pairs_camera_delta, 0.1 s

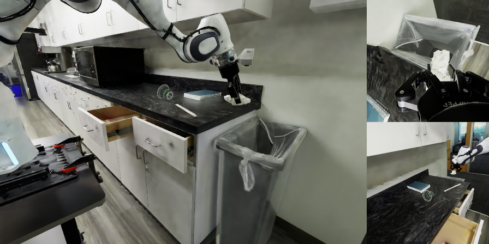R 245 -105 771, 43 79 44, -36 60 -72, 50. Camera 248, 1 -94 -34

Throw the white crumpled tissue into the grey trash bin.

position x=+45 y=+21 z=-3 rotation rx=+2.9 ry=+5.2 rz=-0.8 grip=-40
